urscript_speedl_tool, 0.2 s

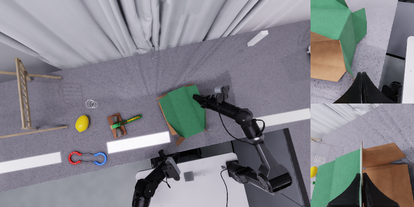R 199 699 88, -74 52 42, 66 70 28, 3. L 108 726 -195, 67 59 46, 52 8 -85, 0. Camera 867, 0 100 8, 100 0 0

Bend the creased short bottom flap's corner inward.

speedl(in_tool([0.002, 0.002, -0.001, 0.00, 0.00, 0.00]), a=5) # right
rq_move(255) # right
speedl(in_tool([0.036, -0.013, 0.052, -0.41, -0.04, 0.60]), a=5) # left
rq_move(255) # left
